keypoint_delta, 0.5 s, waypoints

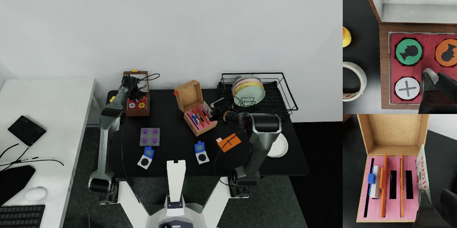R 234 942 573, -33 72 61, 88 0 48, 21. L -227 986 691, -1 99 15, 100 1 2, 13. Camera 1078, -1 86 51, 100 1 0

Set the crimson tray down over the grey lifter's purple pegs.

R500500500496500498504500502 L485447489486494524511495521
